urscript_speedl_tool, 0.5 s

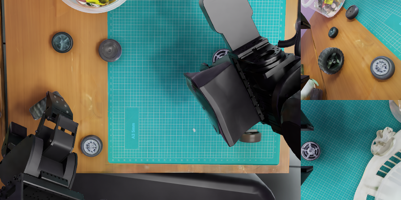R 134 663 -15, -9 98 15, 87 1 49, 58. L -157 620 -90, -20 77 60, -71 31 -63, 77. Camera 712, 2 99 -12, 100 -2 0

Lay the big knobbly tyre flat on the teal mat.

speedl(in_tool([0.000, 0.003, 0.000, 0.00, 0.00, 0.00]), a=5) # right
rq_move(113) # right
speedl(in_tool([0.016, 0.003, 0.006, -0.01, -0.05, 0.27]), a=5) # left
rq_move(69) # left
